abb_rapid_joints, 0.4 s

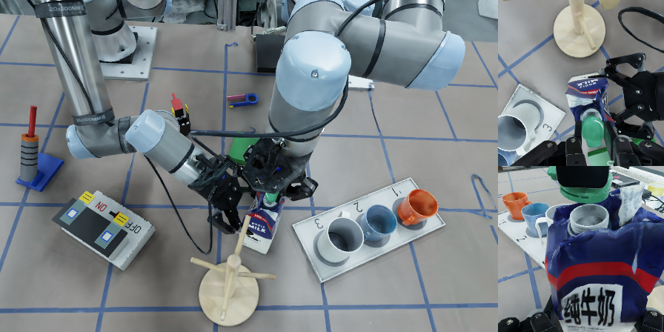R joints 102 -50 106 -187 -49 -38, 616 78 96, 34 74 -58, 91 -41 0, 76. L joints -103 -114 -78 -77 90 21, 615 95 228, 1 0 -100, -56 -83 0, 27. Camera 881 -1 772, -51 8 -86, 2 100 8
T_ROB_R: MoveAbsJ [102.5,-50.2,106.2,-187.1,-49.2,-37.9], vmax, fine, tool0;
T_ROB_R: g_MoveTo 76.3;
T_ROB_L: MoveAbsJ [-103.1,-114.0,-77.7,-76.7,90.3,21.3], vmax, fine, tool0;
T_ROB_L: g_MoveTo 27.3;

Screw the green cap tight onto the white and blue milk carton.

T_ROB_R: g_MoveTo 35.7;
T_ROB_L: MoveAbsJ [-103.1,-114.6,-78.3,-75.6,90.3,21.2], vmax, fine, tool0;
T_ROB_L: g_MoveTo 0.1;
